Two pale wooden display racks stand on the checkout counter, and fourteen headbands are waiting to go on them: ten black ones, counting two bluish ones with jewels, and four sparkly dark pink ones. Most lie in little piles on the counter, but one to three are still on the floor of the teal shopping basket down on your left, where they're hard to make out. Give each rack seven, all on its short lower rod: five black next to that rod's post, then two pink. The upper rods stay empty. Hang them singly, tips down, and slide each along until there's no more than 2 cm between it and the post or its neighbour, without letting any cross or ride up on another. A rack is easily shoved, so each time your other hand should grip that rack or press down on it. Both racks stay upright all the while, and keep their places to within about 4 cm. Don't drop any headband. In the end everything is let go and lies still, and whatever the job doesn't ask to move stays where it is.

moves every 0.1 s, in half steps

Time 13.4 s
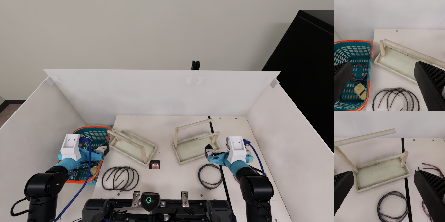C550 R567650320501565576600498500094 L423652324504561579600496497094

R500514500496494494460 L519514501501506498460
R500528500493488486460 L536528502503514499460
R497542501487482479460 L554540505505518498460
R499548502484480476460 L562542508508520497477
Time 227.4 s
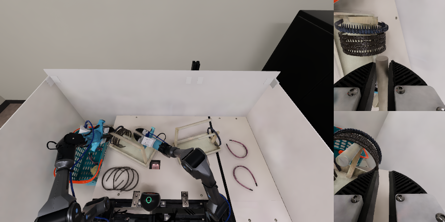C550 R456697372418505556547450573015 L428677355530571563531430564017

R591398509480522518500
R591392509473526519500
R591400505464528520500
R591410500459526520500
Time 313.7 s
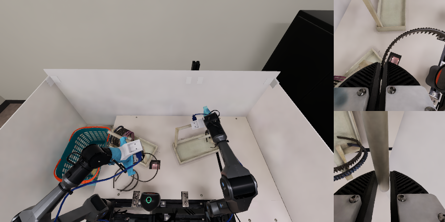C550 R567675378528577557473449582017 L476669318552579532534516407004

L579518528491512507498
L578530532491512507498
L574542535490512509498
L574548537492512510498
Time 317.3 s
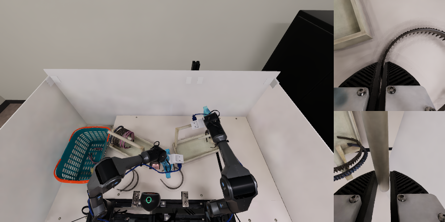C550 R567675378528577557473449582017 L514733322536593499501499400005

L500514500498500499513
L500514500500500500509
L497514501
L497512501
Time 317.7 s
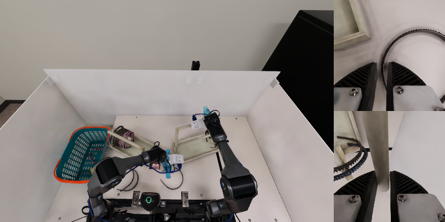C550 R567675378528577557473449582017 L515734322536593499501499400015

L498508499
hold
hold
hold
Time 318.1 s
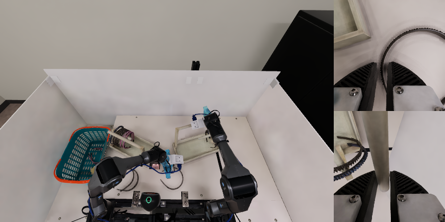C550 R567675378528577557473449582017 L514735322536593499501499400015

hold
L500482500
L500464500
L499450493497500503500
L497436490
L500440463498498510500
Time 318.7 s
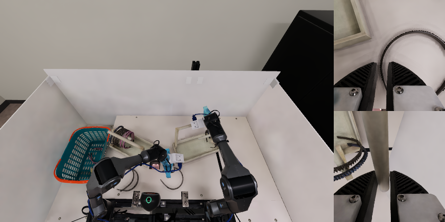C550 R567675378528577557473449582017 L514730320535594498502497400015

L502452436497496518500
L503466439498494516500
L503478434499492519500
L505486431501490520500
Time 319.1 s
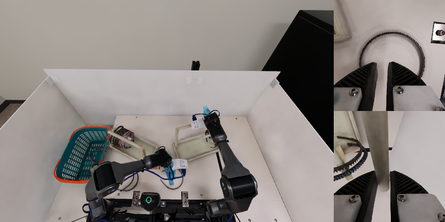C550 R567675378528577557473449582017 L515726309525597497505495400015

L505488429501488518500
L502490447503492514500
L498494458504492512500
L497496466504494512500
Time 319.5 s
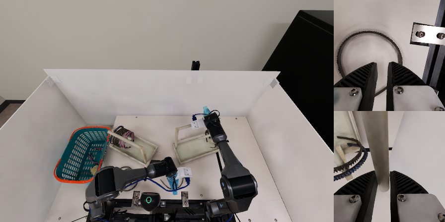C550 R567675378528577557473449582017 L516726299518598498510496401015

L498500469503494510500
L498500473503496510500
L498500478503496508500
L497500481503496508500
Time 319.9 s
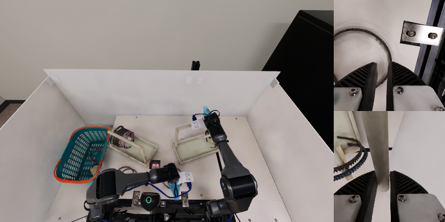C550 R567675378528577557473449582017 L516727294514599499513497401015

L497498486502498505500
L497498486502498505500
L497498486504498506500
L496498488503498508500
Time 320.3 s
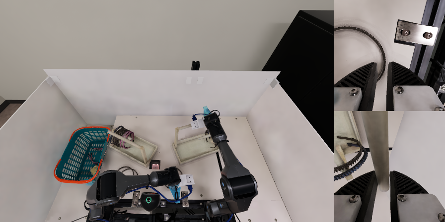C550 R567675378528577557473449582017 L516727291513599499514498401015

L496498494502498505500
L497494501
L498494504
L497494503
L497494503
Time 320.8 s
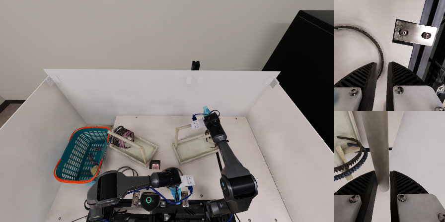C550 R567675378528577557473449582017 L516727291512599500515498401015

L499494502
L499496502
hold
hold
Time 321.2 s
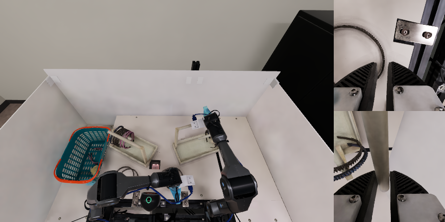C550 R567675378528577557473449582017 L516727291511599500515499401015

hold
L500516500497502501500
L502532501494502500500
L500538500494502500500
L500538500
L502532501
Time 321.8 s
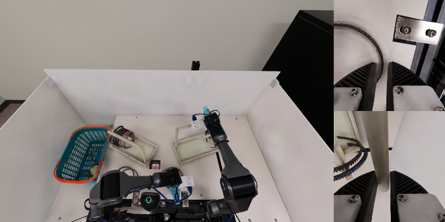C550 R567675378528577557473449582017 L516732291509600499514497401015

L503526499
L503522499
L502520501
L500514500
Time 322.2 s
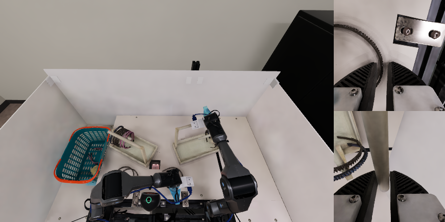C550 R567675378528577557473449582017 L516734291510600499514497401015

L501510498
L500508500
L500508500
L500508500
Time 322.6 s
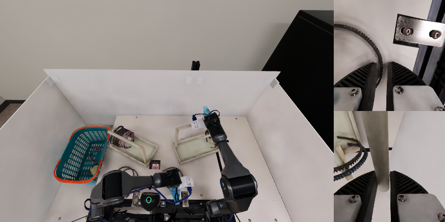C550 R567675378528577557473449582017 L516735291510599498514497401015

L500506500
L500504500498498499485
L500502500500500500485
hold
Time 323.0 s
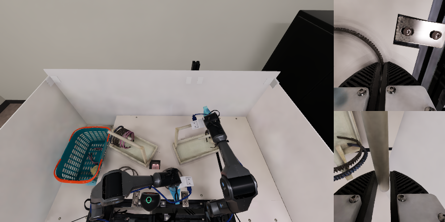C550 R567675378528577557473449582017 L516735291511599498514496401003

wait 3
L500494500
L500488500
L500478500
L499470502
L499460502
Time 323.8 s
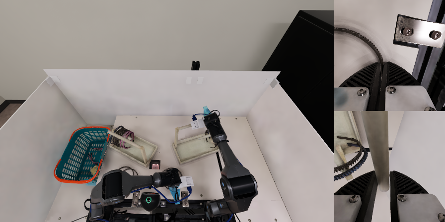C550 R567675378528577557473449582017 L516734291510599497514496401003

L501450503
L502440501
L503434503
L501448503
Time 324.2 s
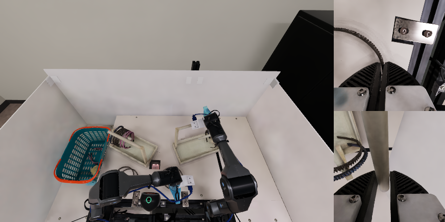C550 R567675378528577557473449582017 L516728291510599497514496401003

L501462503
L500476504
L500480504
L500480504
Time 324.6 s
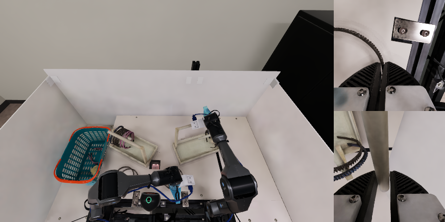C550 R567675378528577557473449582017 L516727291510599497514495401003

L500480504
L501482503
L501488503
L501494503
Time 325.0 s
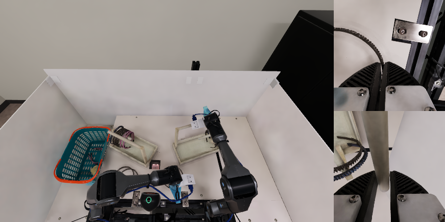C550 R567675378528577557473449582017 L516724291511599497514496401003

hold
hold
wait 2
L511486505504496491498
L521470511508492481498
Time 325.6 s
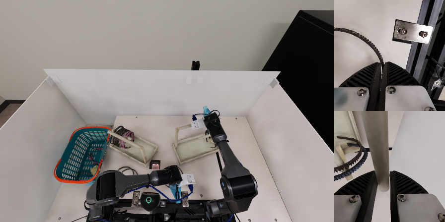C550 R567675378528577557473449582017 L516723291512599499515497401003

L535456521512488470498
L546450530516486461498
L553454539516486457498
L555458544516486455498
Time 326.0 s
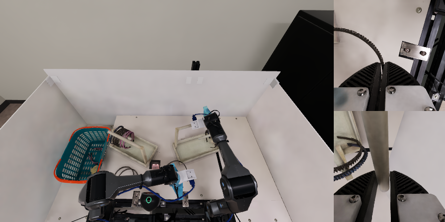C550 R567675378528577557473449582017 L523715296532594508522501403003

L555462551516486455498
L555464557517486453498
L554464563515486452498
L555464566514488450498
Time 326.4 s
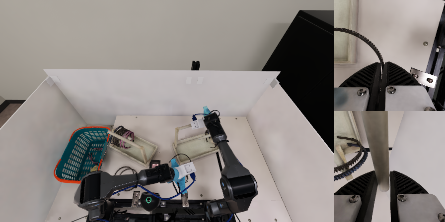C550 R567675378528577557473449582017 L532709305553583519531503405003

L553464565513488451498
L552464562513488451498
L548464563513488451498
L543466565513488453498
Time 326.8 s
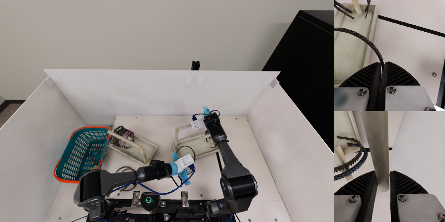C550 R567675378528577557473449582017 L540703316570565529538500408003

L540474566511490453498
L539484563510490454498
L538494554507494455498
L537498547506498455498
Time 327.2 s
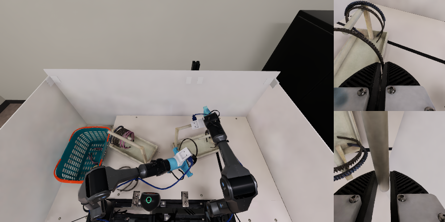C550 R567675378528577557473449582017 L546700327582544537543495410003

L533504546504498452498
L529506544504498452498
L519506532504498465498
L514508525502498468498
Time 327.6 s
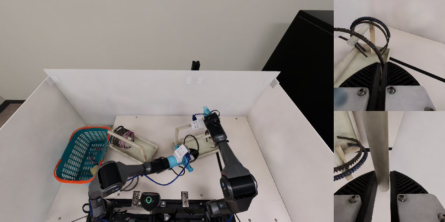C550 R567675378528577557473449582017 L551701334589524539543488410003

L512510522499498470498
L511512520499498470498
L507512516500498474498
L505510515501498477498
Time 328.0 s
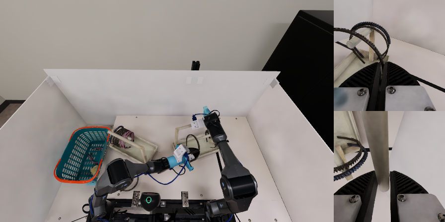C550 R567675378528577557473449582017 L553703336591512539541482410003

L504510517501496477498
L504510517501496477498
L504508517499496476498
L503500514500498478498
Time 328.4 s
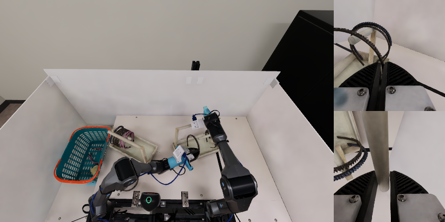C550 R567675378528577557473449582017 L554706338592504540539478411003

L502494512500498485498
L499492508502498490498
L500494504500498494498
L498496504500498494498
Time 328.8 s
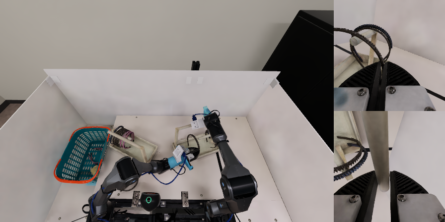C550 R567675378528577557473449582017 L554705339592501540539477411003

L498496504500498494498
L498498504
hold
hold
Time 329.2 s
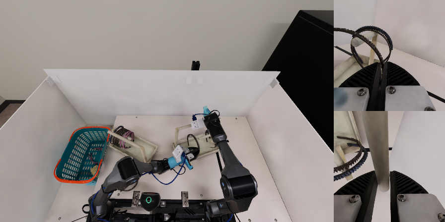C550 R567675378528577557473449582017 L554705339591498541539476411003

hold
hold
hold
L519498506500504500498
L538496513498508499498
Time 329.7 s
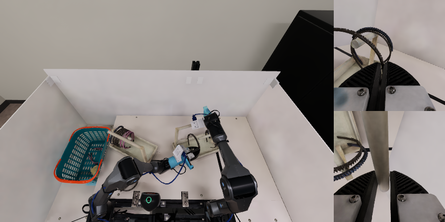C550 R567675378528577557473449582017 L556704340591497541539475411003

L556502516497508501498
L564514518496506505498
L569518517497504507498
L567518515497504507498
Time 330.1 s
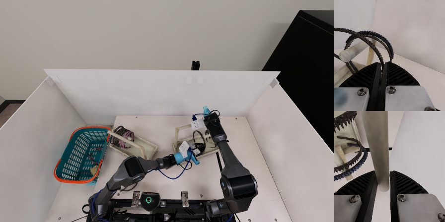C550 R567675378528577557473449582017 L566704346592496540537473411003

L550514503499504508498
L546512499500504506498
L541510500500504506498
L536508497500504506498
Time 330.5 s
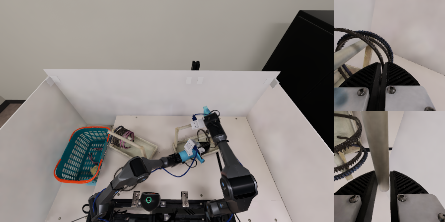C550 R567675378528577557473449582017 L573704348592496539537473411003

L531512498500502506498
L529514497500502506498
L526514495500502506498
L521516496500502506498
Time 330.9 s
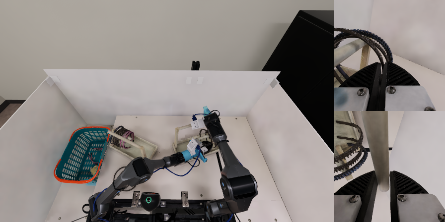C550 R567675378528577557473449582017 L577705349592497539537474411003

L521514496
L519514495
L519512495
L519510495
